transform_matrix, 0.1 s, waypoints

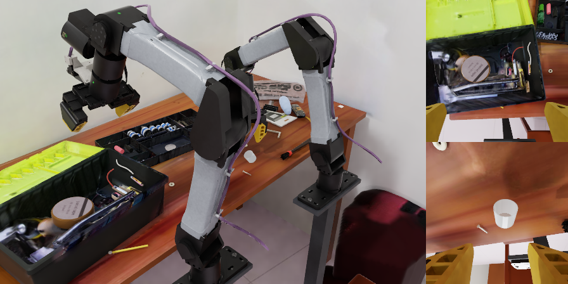R 257 -186 71, -30 16 -94, -35 -93 -5, 49. L 277 276 305, 46 1 -89, 0 -100 -1, 93. Camera -482 670 733, 62 -60 -51, -69 -72 0
right matrix: 0.887 -0.352 -0.299 0.257 -0.318 -0.935 0.159 -0.186 -0.335 -0.046 -0.941 0.071; gripper: 0.049
left matrix: 0.889 0.003 0.457 0.277 -0.002 -1.000 0.012 0.276 0.457 -0.011 -0.889 0.305; gripper: 0.093

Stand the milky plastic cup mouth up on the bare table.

right matrix: 0.867 -0.369 -0.335 0.250 -0.335 -0.929 0.157 -0.183 -0.369 -0.024 -0.929 0.066; gripper: 0.048
